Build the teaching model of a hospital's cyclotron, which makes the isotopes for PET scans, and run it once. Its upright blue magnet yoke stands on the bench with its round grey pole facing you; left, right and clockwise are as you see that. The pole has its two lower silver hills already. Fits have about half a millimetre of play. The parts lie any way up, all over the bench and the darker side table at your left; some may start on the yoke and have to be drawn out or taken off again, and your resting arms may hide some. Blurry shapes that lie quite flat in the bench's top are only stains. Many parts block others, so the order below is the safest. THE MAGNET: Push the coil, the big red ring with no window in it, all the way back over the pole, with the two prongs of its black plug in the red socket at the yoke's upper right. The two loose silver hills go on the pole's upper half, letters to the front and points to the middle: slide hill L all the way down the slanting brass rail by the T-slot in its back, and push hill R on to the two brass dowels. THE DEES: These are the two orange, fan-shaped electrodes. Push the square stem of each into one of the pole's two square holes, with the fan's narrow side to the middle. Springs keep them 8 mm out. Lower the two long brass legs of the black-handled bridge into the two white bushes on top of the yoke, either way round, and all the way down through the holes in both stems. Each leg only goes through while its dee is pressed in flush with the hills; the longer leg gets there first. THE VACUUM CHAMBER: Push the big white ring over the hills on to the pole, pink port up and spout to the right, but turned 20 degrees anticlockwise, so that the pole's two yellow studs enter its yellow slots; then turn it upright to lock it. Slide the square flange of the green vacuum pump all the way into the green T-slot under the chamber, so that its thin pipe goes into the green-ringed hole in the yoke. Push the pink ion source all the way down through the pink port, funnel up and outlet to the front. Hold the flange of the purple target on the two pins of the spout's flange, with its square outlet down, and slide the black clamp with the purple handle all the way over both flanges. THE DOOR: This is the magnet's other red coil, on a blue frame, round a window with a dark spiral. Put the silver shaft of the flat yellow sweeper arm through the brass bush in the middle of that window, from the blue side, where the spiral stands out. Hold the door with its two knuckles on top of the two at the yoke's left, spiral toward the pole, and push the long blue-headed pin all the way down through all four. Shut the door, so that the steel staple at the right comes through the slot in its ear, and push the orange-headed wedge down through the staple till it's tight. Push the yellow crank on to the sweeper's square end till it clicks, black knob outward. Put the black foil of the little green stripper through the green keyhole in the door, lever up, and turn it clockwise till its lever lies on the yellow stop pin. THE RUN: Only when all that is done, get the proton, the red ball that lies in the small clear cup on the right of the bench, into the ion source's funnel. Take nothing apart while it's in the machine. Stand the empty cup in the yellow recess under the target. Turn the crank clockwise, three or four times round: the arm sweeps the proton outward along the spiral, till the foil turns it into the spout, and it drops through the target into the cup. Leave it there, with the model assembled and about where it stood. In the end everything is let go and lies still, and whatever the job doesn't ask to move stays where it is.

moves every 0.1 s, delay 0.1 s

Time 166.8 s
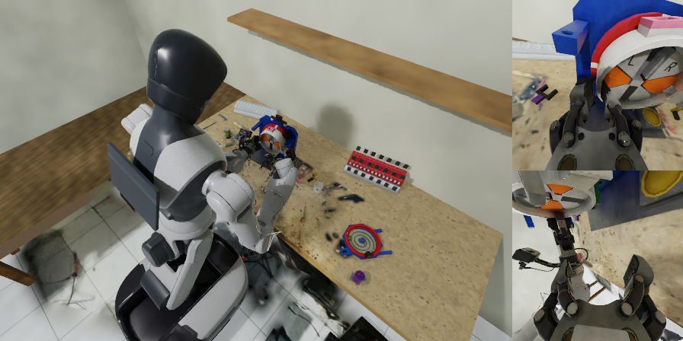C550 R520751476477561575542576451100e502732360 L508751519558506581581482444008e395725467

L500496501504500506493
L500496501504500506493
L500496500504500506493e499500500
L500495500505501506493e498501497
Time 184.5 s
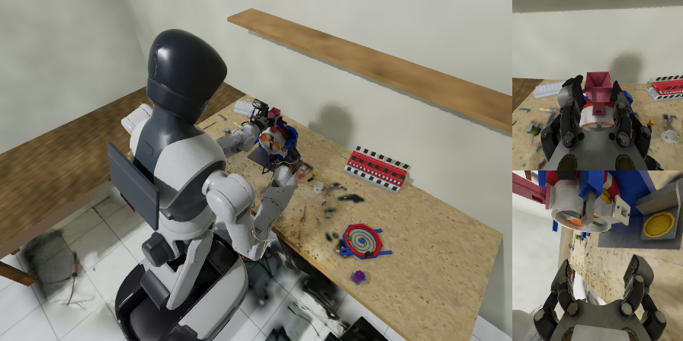C550 R526744478489540591557577473100e496733353 L523698510559502581581501441047e413727449

L499494500
L499494500
L500496500
L500498500
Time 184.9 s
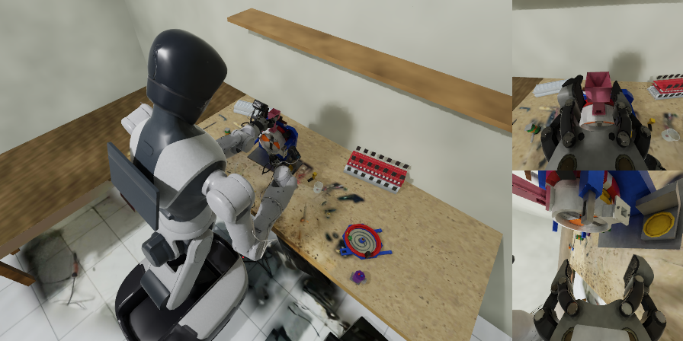C550 R526744478489540591557577473100e496733353 L523699510559502581581501441047e413727449

L500498500
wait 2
L500504501
L500508500
L500512500
L500512500
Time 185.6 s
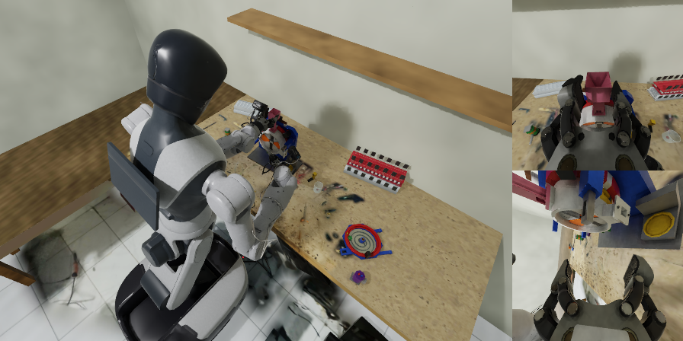C550 R526744478489540591557577473100e496733353 L523699510559500581581501441047e413727449

L500511500
L499509500
L499507500
L500506500
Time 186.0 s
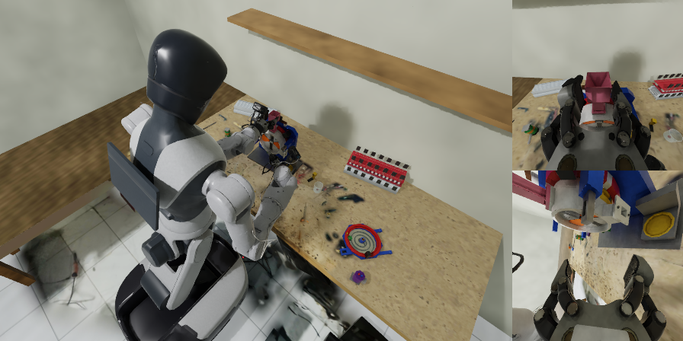C550 R526744478489540591557577473100e496733353 L523702510559500581581501441047e412727449

L500507500
L499507500e499501493
L499507500e499501493
L499506500
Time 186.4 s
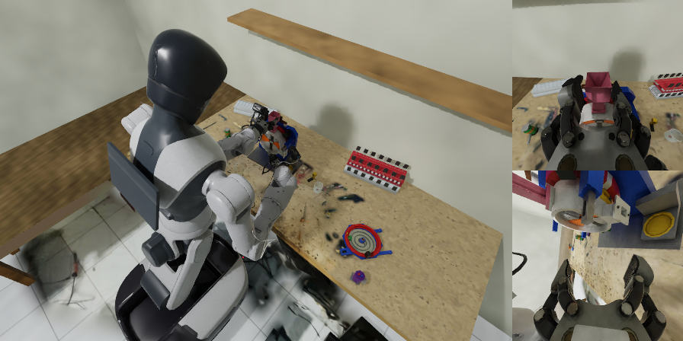C550 R526744478489540591557577473100e496733353 L523703510559500581581501441047e412727448

L500504500
L500503500
L500503500
L500503500
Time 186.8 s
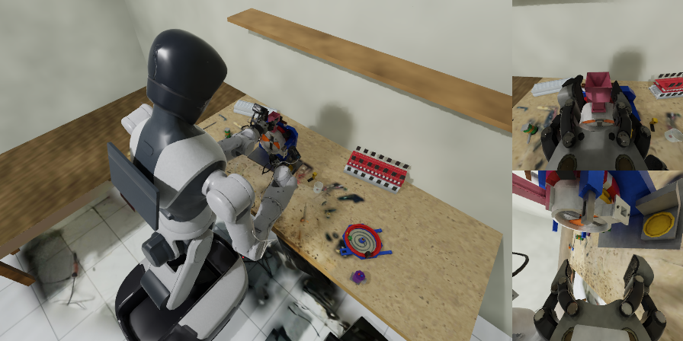C550 R526744478489540591557577473100e496733353 L523704510559501581581501441047e412727447

hold
hold
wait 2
L500504500500500499490
L500507500
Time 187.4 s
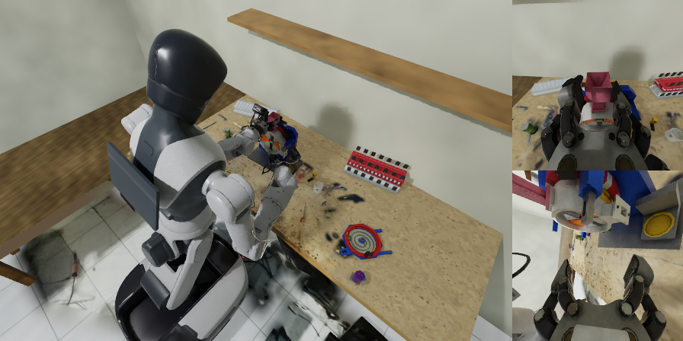C550 R526744478489540591557577473100e496733353 L523704510559501581581500441047e412727447

L499509500
L499505500
L499504500
L500504500
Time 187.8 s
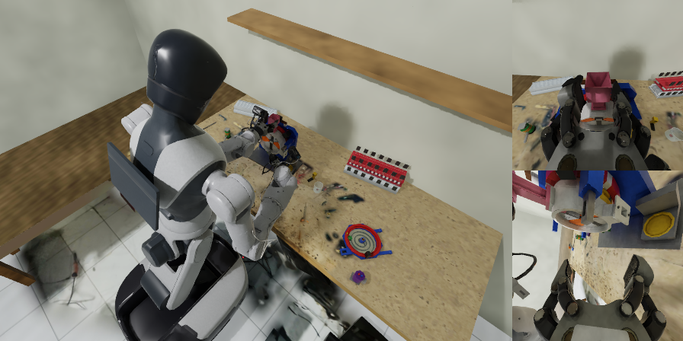C550 R526744478489540591557577473100e496733353 L523707510559501581581500441047e411728446

L500505500
L500505500
L500504500
L500503500
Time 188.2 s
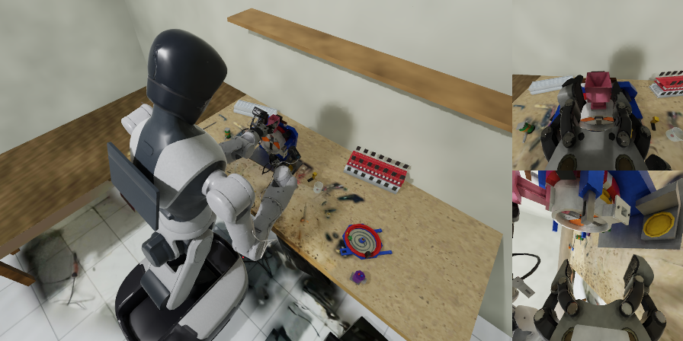C550 R526744478489540591557577473100e496733353 L523709510559500581581500441047e411728446

hold
hold
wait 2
L499505500
L499510500
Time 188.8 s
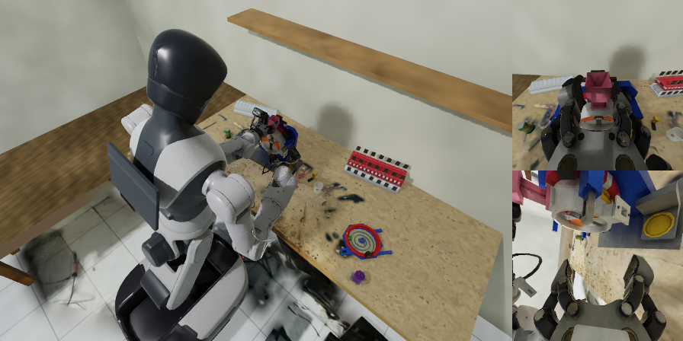C550 R526744478489540591557577473100e496733353 L523709510559500581581500441047e410728446

L500514500
L500512501
L500508501
L500506500
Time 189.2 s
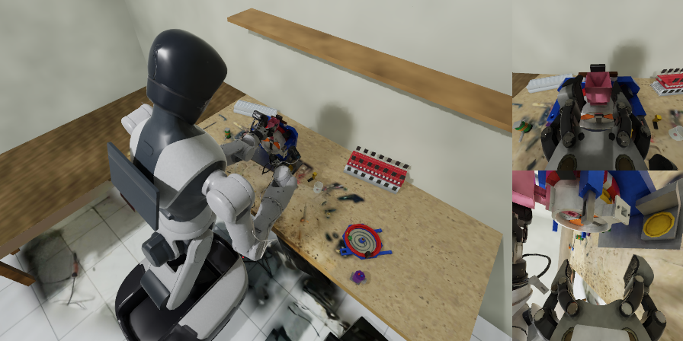C550 R526744478489540591557577473100e496733353 L523714510559501581581500441047e410728445

L500506500
L500508500
L500505500
L500505500
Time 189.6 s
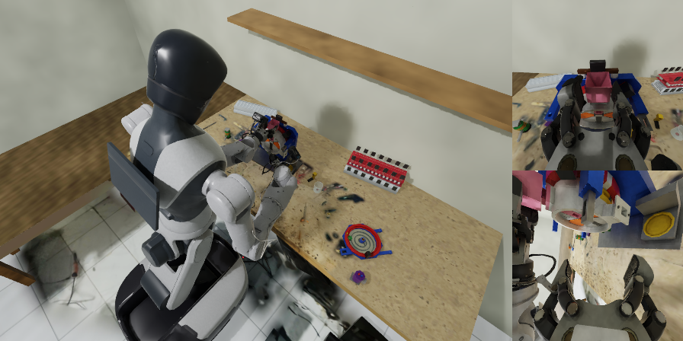C550 R526744478489540591557577473100e496733353 L523716510559501581581500441047e409728445

L500505500
L500504500
L500502500
hold
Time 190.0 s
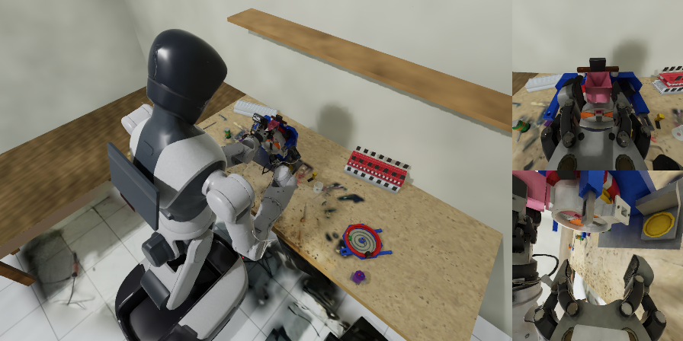C550 R526744478489540591557577473100e496733353 L523717510559500581581500441047e409728445

hold
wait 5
L500501500500500500514
L500501500500500500511
L500501500500500500509
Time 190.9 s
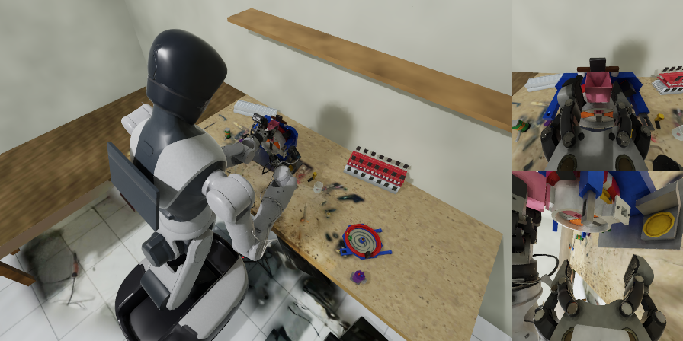C550 R526744478489540591557577473100e496733353 L523718510559501581581500441052e409728444

L500496500
L500496500
L500497500
L500498500
hold
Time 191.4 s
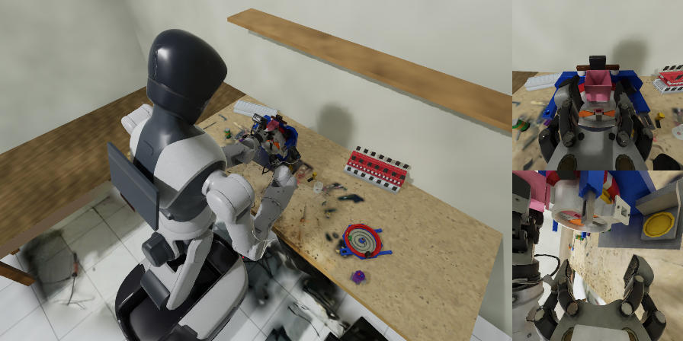C550 R526744478489540591557577473100e496733353 L523718510559501581581500441057e409728444

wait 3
L491499488
L482500477
L477506473499503502500
L475508476499506503500
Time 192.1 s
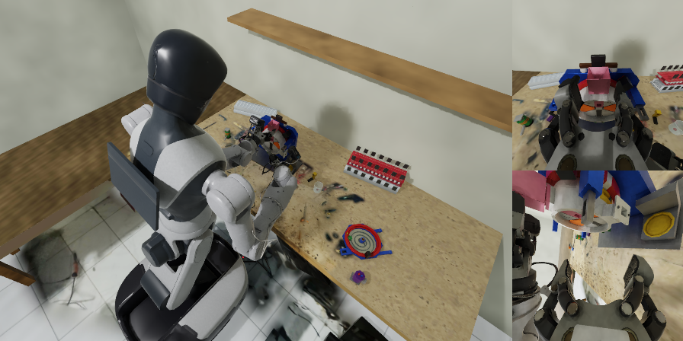C550 R526744478489540591557577473100e496733353 L518717505559500580580500441057e404729442

L472512489497507506500e463502489
L470518501495507508500e463500495
L467520512495504509495
L470521515495504510495
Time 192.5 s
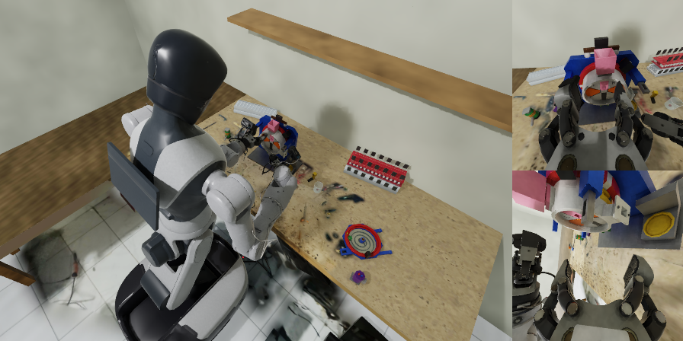C550 R526744478489540591557577473100e496733353 L507722501566509574574504433057e390730439

L473519517494503510494
L473519519494502510500
L475519520493502510500
L475520521492502511500
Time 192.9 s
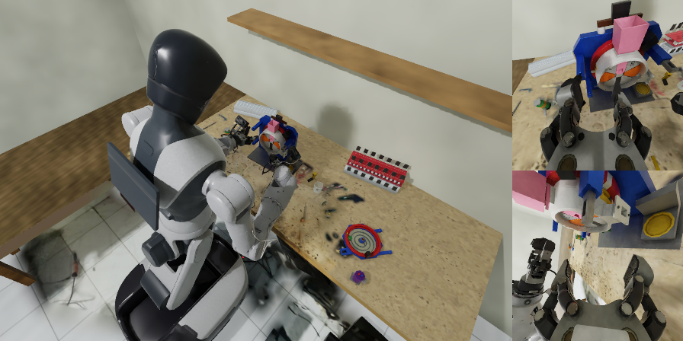C550 R526744478489540591557577473100e496733353 L496731508567526569570508429051e380729444

L476518522492501512500
L477518524492501512500
L480516525492501512494
L480517527491501512494
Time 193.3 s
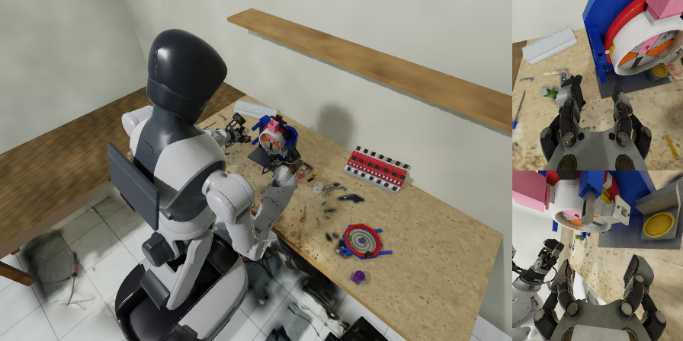C550 R526744478489540591557577473100e496733353 L487739517562547563566510426049e376727451

L482517527490501513494
L482518529490500514500
L485517529489500513500
L486518529488500514500
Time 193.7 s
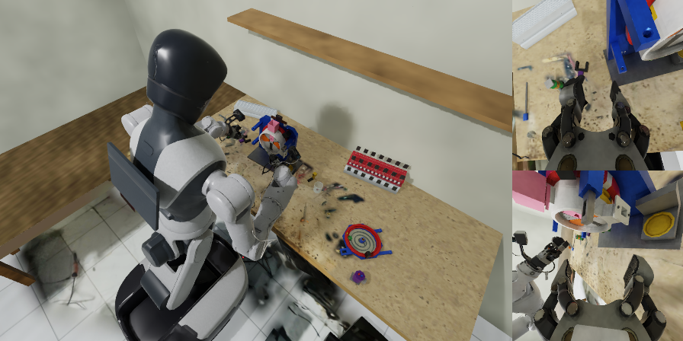C550 R526744478489540591557577473100e496733353 L480747527552568552563511423043e379726461

L488518530488501514500
L490518530488501513500
L491520530488501513500
L493521529488502512500
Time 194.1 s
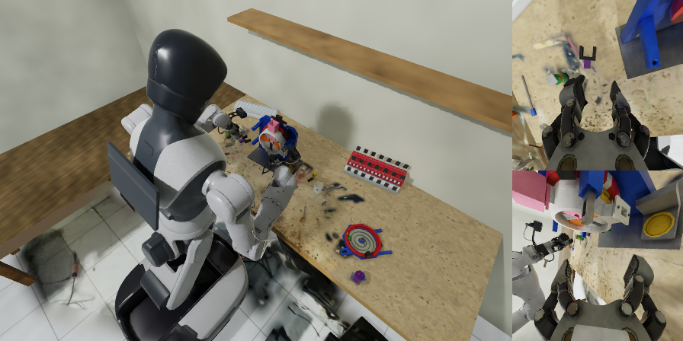C550 R526744478489540591557577473100e496733353 L475756537537585537559509420043e387723473

L496512518493501506500
L498511514495501505500
L499517512493502506500e509486521
L499516513494502506500e509484523
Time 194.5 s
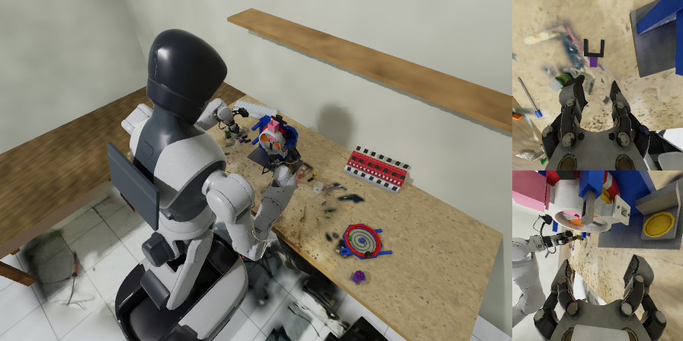C550 R526744478489540591557577473100e496733353 L473763545528593525556505418043e394718482

L497509510497501504500
L500508506498501502500
L501510505498502502500
L502510503497502502500
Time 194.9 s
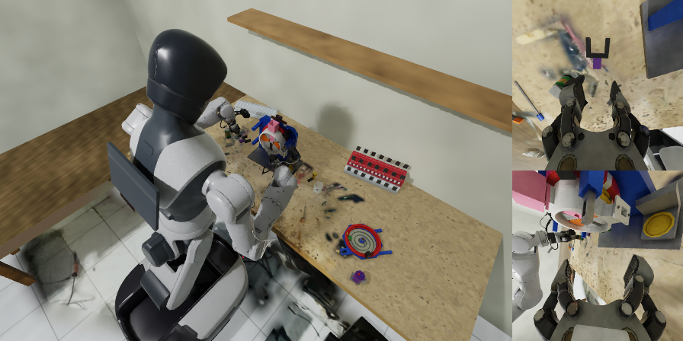C550 R526744478489540591557577473100e496733353 L473767549524595520555504416043e397714487

L502508502497502501500e502492510
L502507502e500492510
L498507505499501502500
L500507503
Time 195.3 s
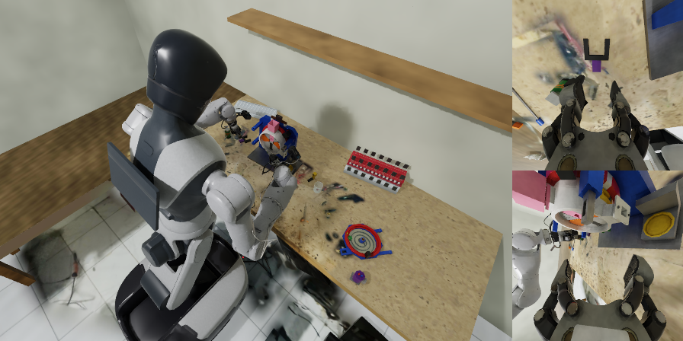C550 R526744478489540591557577473100e496733353 L474771550523596517553502415043e398712490

L501506503498501501500
L501504501
hold
Le497497504
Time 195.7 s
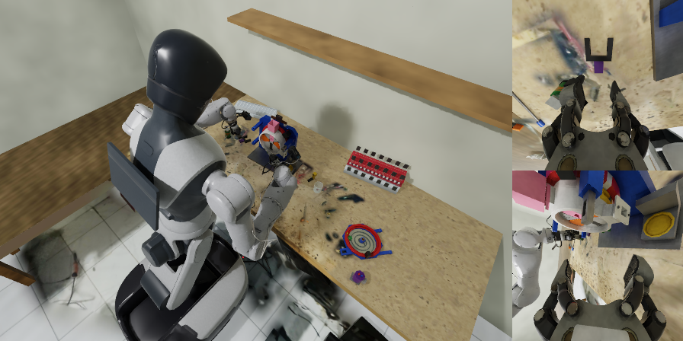C550 R526744478489540591557577473100e496733353 L474773551521597515552502415043e400711491

Le496497504
L498500501
hold
hold
